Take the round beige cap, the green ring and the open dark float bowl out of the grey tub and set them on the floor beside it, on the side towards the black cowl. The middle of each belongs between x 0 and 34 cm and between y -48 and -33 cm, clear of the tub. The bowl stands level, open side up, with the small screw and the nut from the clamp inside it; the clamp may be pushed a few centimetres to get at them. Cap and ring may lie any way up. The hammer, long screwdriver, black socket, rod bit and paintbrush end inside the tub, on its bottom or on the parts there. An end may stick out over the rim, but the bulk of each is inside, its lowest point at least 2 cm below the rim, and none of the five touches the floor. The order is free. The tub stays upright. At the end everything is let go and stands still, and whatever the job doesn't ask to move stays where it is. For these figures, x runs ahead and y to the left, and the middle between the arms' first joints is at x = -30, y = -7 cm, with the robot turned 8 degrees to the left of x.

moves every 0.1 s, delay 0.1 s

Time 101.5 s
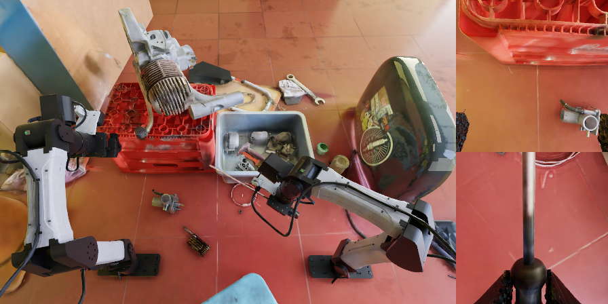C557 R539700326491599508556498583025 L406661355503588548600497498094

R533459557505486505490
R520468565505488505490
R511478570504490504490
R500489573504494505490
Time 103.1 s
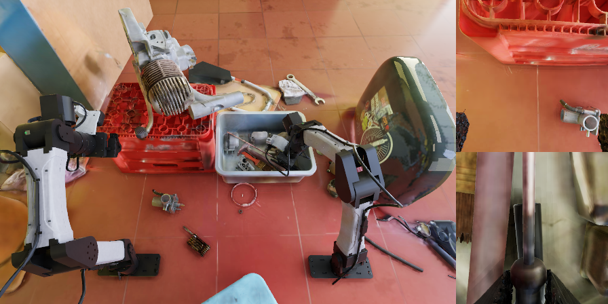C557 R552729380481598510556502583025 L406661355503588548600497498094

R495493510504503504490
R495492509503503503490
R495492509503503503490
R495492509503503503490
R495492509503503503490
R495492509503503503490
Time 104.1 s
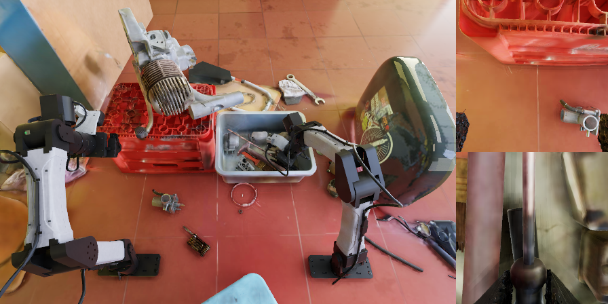C557 R551729381479597512558503581025 L406661355503588548600497498094

R498495504
R500496501
R501498499
R502498498
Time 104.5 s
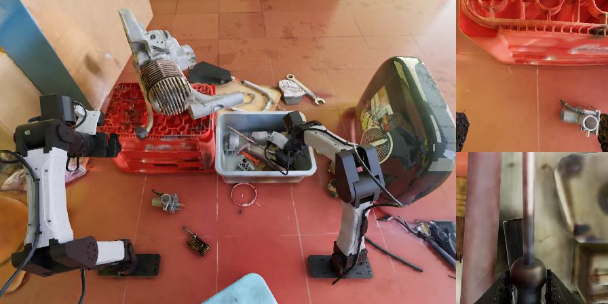C557 R550728383477596515558502581025 L406661355503588548600497498094

R502499497
R502499497
R502500497
R502499497
R502499497
R502499498
R501499499
R501499499
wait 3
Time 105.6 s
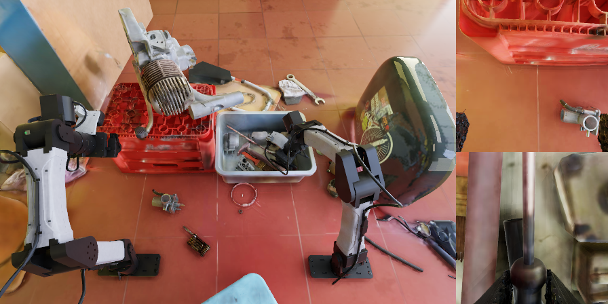C557 R550728383477596514558502581025 L406661355503588548600497498094

hold
R501499500501500499514
R501499500501500499510
R501499500501500499509
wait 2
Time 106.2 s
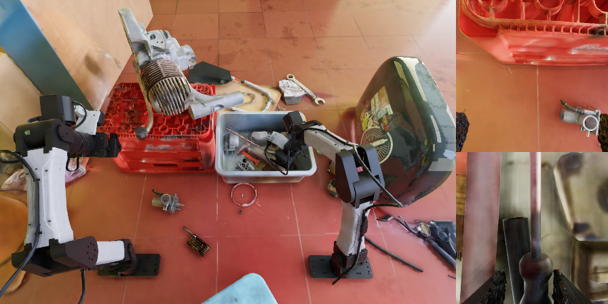C557 R551728383478596514558501581035 L406661355503588548600497498094

hold
R501491496499499499500
R503483492497499498500
R503464490498492496500
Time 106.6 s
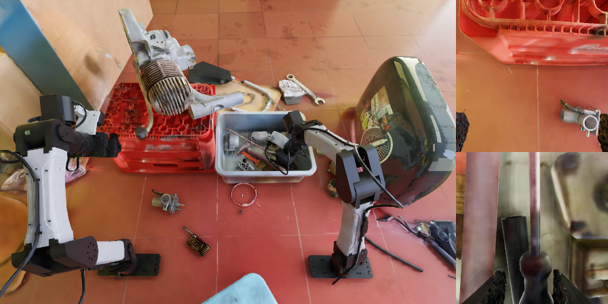C557 R551727383479597515559501581035 L406661355503588548600497498094

R502447489500485493500
R493435481505473489500
R484431470508464485500
R469445453508456481500
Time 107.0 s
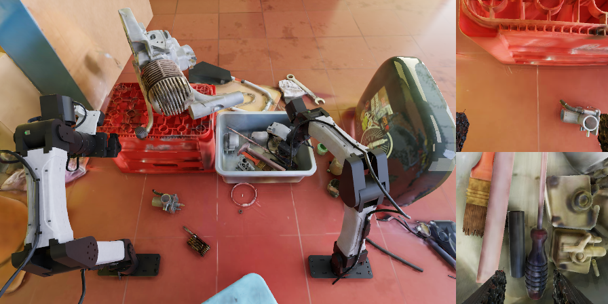C557 R550709383482597518547492588035 L406661355503588548600497498094

R461458445509452478500
R460478441508450476500
R461490443508450474500
R461500447508450474500
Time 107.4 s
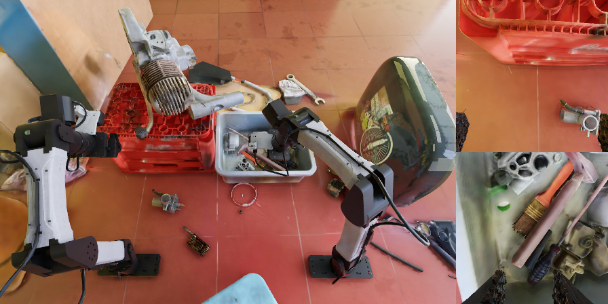C557 R534694367488597523498477597035 L406661355503588548600497498094

R460506449508451473500
R457519453508450474495
R455531458507450474495
R462557474506452473500
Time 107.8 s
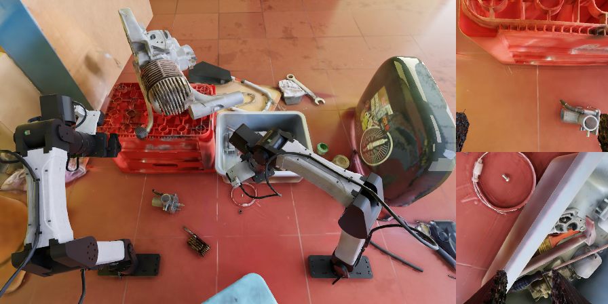C557 R517693349495596528444474579032 L406661355503588548600497498094

R469581489505454472500
R485589504503463475500
R494585513502469478500
R500565514501479485500
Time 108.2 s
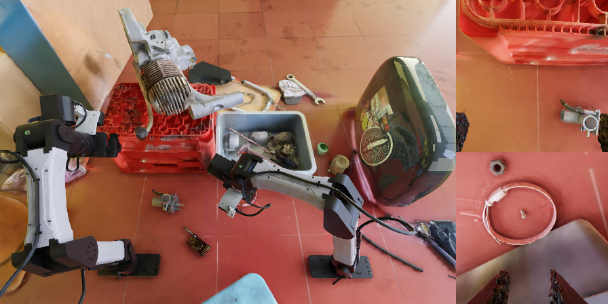C557 R509712343505595530412490547030 L406661355503588548600497498094

R504551511500486488500
R505535507500491492500
R505527505500495493500
R507523503499497493500
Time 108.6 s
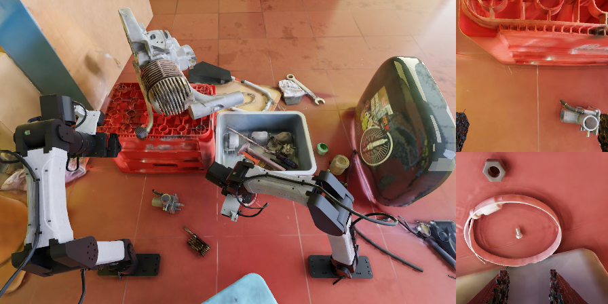C557 R507722345507594532406495534030 L406661355503588548600497498094

R508522502499499493500
R509522502498499493500
R509523502498499493500
R509520501498500494500
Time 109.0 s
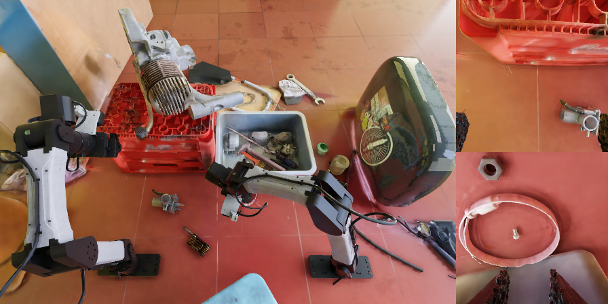C557 R507723346507594533405496532030 L406661355503588548600497498094

R507513500499500496500
R503504500
hold
hold
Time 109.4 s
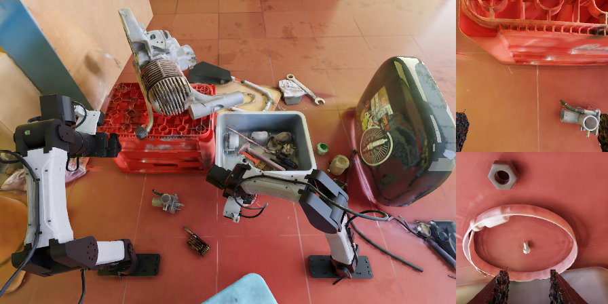C557 R509728346511594532405501532030 L406661355503588548600497498094

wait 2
R499505502500499500500
R499510505500498500500
R500516507500497500500
R502521508500496499500
R502521507500497499500
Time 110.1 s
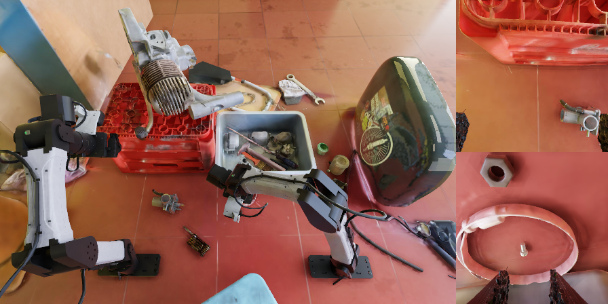C557 R510730347511594532405501531030 L406661355503588548600497498094

R501520507
R500516505
R501513504499500500500
R500508502
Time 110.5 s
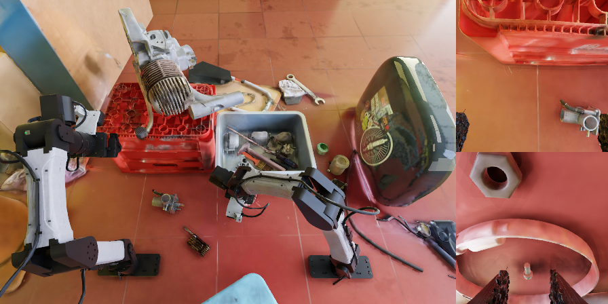C557 R511736349511594532404502529030 L406661355503588548600497498094

R499505501
R499504501
R499504501
R499504501
R499504501
R499504501
R499504501
R499504500
R499504499
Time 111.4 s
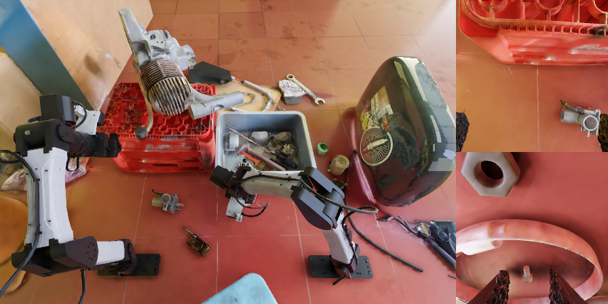C557 R511736350511594532404502529030 L406661355503588548600497498094

R499504499
R500504499
R500504498
R500504498
R500504498
R501502497
R501501497
R501501497499500499470
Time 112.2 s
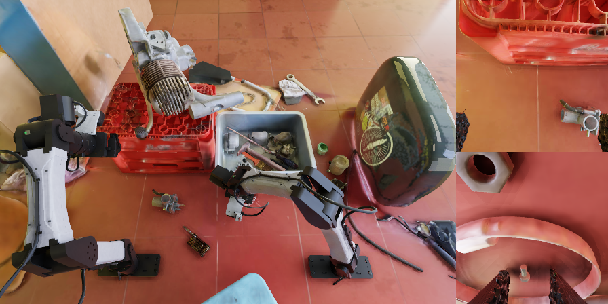C557 R511736350511594532404501529030 L406661355503588548600497498094

R501501497499500499470
R502492493500500500489
R501482490500500501500
R499463485505502511500
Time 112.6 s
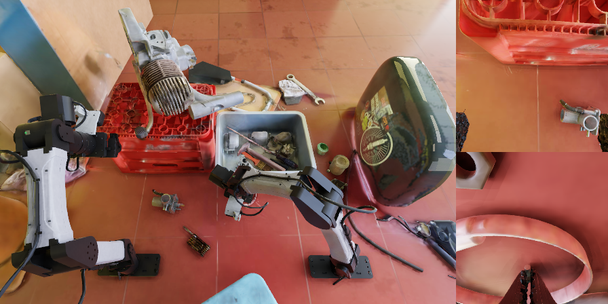C557 R510737351510594533404500529005 L406661355503588548600497498094

R496444480509504520500
R515430477511509529496
R524421480513512537496
R547439485507518534496
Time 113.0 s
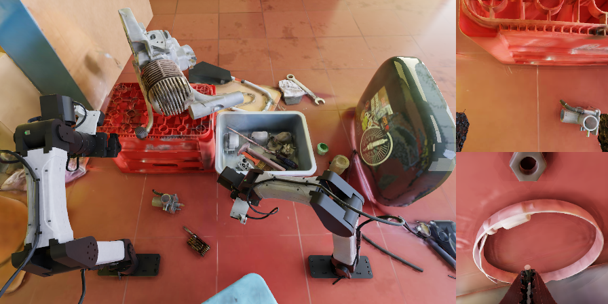C557 R516728346501592538407487533005 L406661355503588548600497498094

R561460492501523530496
R570478500496527526496
R573486498494528525496
R570486496494527525496
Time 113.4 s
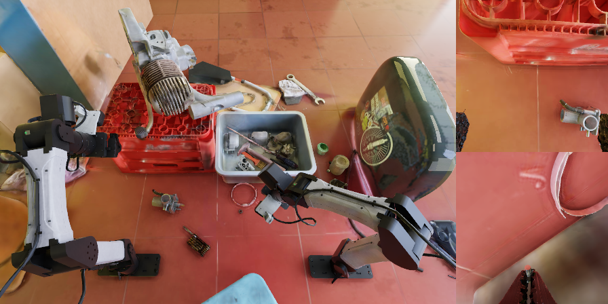C557 R541719343490591541423467555005 L406661355503588548600497498094

R568486496494526525496
R568488495494525523496
R569491493493523520496
R569493493493521517496
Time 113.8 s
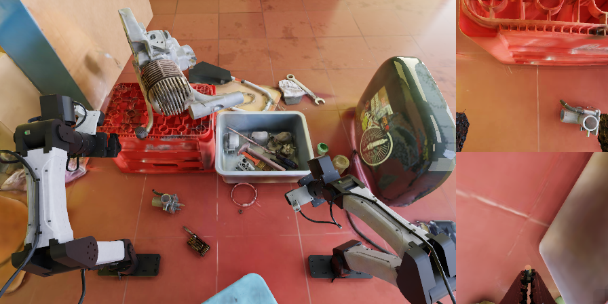C557 R569716345487590541458457580005 L406661355503588548600497498094

R568493495493519515496
R557496502491516512496
R547496513489513511496
R521496523484507510496
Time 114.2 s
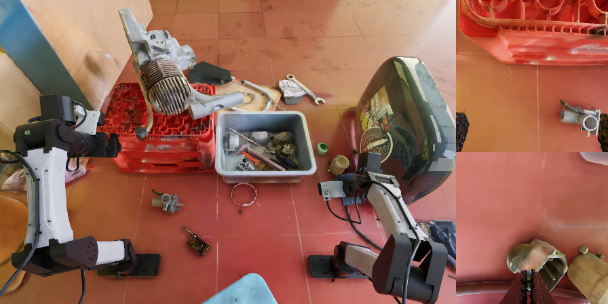C557 R597719345489593534492465593005 L406661355503588548600497498094

R504496526478503510496
R492499520482500508496
R488502511487499507496
R485498497492500505496
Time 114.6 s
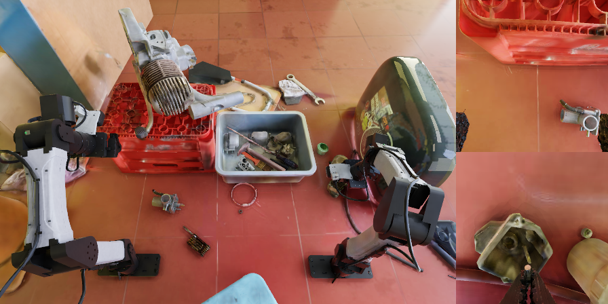C557 R604723356483597516499484599005 L406661355503588548600497498094

R487492495496500503496
R487486497
R488485498
R489485498
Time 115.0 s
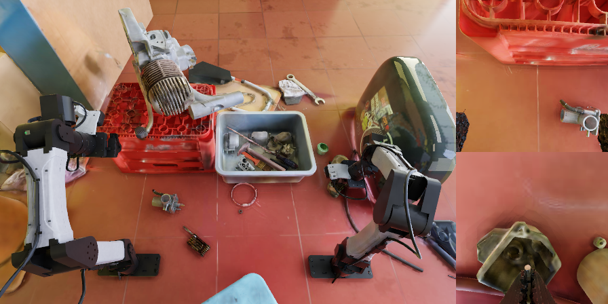C557 R603726355481598511499489599005 L406661355503588548600497498094

R489485498
R491486499
R494488499
R496490500
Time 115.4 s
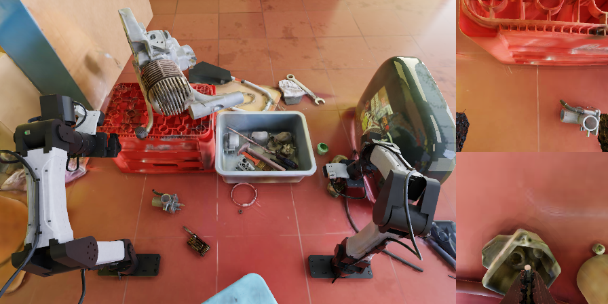C557 R601724355480598509499490600005 L406661355503588548600497498094

R498494500
R498498501
hold
hold
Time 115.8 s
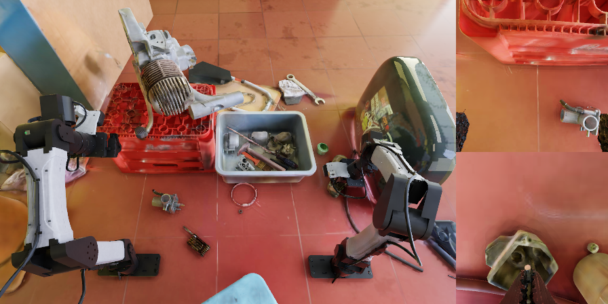C557 R600722354479597510499489599005 L406661355503588548600497498094

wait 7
R503505502
R505510503
R505513503
R504515501
R503515498
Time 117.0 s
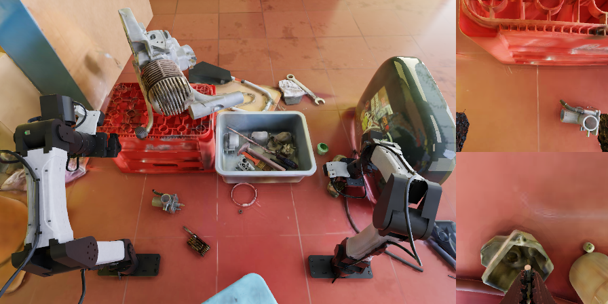C557 R601722356480597512499487599005 L406661355503588548600497498094

R502516496
R502516494497500501496
R501515493496500501496
R501515493496500501514
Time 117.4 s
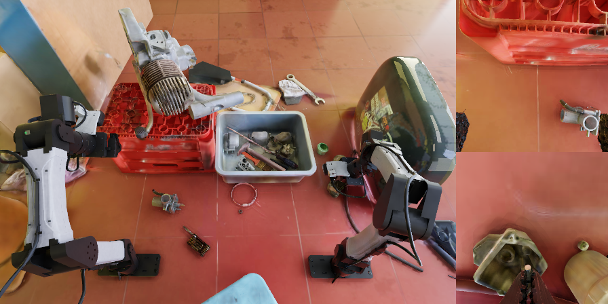C557 R601722357480597514499486599005 L406661355503588548600497498094

R501515492496500501507
R501512494497500501500
R501507497
R502502500
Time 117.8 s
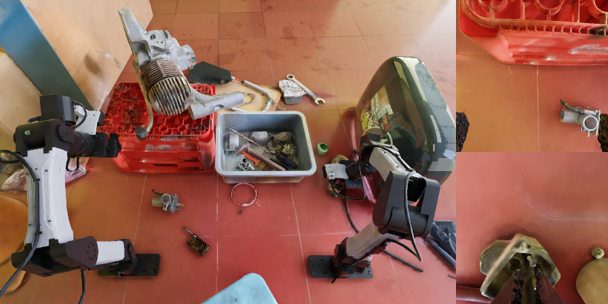C557 R600725355479597511499489599012 L406661355503588548600497498094

R502501500
hold
R500491496498500500500
R499482494497501501500
